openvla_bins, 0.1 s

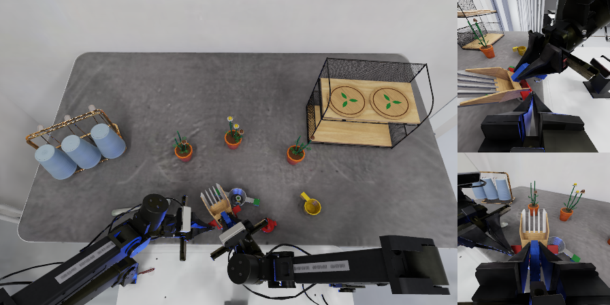R -6 185 769, -47 -53 71, 85 -48 20, 14. L -54 214 775, 89 17 44, 4 91 -42, 0. Camera 887, -1 -41 -91

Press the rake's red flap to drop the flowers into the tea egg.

128 128 128 128 128 128 0 127 128 129 128 128 128 0
